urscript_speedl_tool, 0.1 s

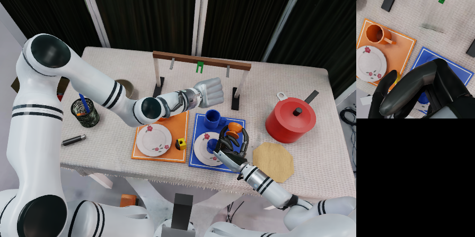R 196 694 330, 40 1 92, -84 41 36, 48, tips -25 95 122, -41 134 137, -37 79 86, -44 88 62, -63 86 55. L 83 650 411, -16 97 21, 95 9 31, 67, tips 8 84 128, 25 139 144, 24 83 82, 40 84 70, 57 81 61. Camera 834, 0 88 47, 100 0 0

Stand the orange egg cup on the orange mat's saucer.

speedl(in_tool([-0.061, 0.068, 0.013, 0.02, -0.45, -0.23]), a=5) # right
rq_move(255) # right
set_thumb([0.000, 0.000, 0.000]) # right
set_index([0.000, 0.000, 0.000]) # right
set_middle([0.000, 0.000, 0.000]) # right
set_ring([0.000, 0.000, 0.000]) # right
set_little([0.000, 0.000, 0.000]) # right
speedl(in_tool([0.081, -0.118, -0.082, 0.01, -0.52, 0.16]), a=5) # left
rq_move(88) # left
set_thumb([0.000, 0.000, 0.000]) # left
set_index([0.000, 0.000, 0.000]) # left
set_middle([0.000, 0.000, 0.000]) # left
set_ring([0.000, 0.000, 0.000]) # left
set_little([0.000, 0.000, 0.000]) # left
